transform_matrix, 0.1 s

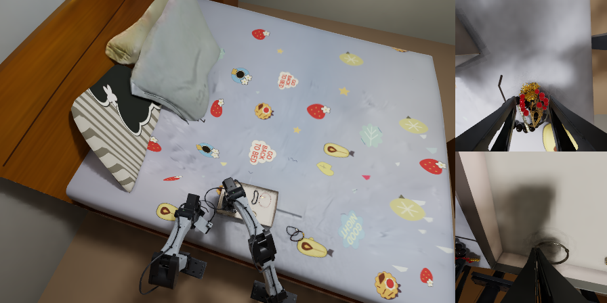R 325 96 58, -9 14 -99, 17 -97 -15, 4. L 227 244 58, 17 -5 -98, -94 30 -18, 51. Camera 42 16 1375, 41 13 -90, 31 -95 0
right matrix: 0.981 0.169 -0.091 0.325 0.181 -0.974 0.138 0.096 -0.065 -0.152 -0.986 0.058; gripper: 0.004
left matrix: -0.300 -0.939 0.170 0.227 -0.954 0.295 -0.050 0.244 -0.003 -0.177 -0.984 0.058; gripper: 0.051

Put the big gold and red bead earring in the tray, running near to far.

right matrix: 0.982 0.163 -0.092 0.324 0.175 -0.974 0.145 0.095 -0.066 -0.158 -0.985 0.048; gripper: 0.000
left matrix: -0.294 -0.944 0.149 0.226 -0.956 0.290 -0.051 0.243 0.005 -0.158 -0.987 0.047
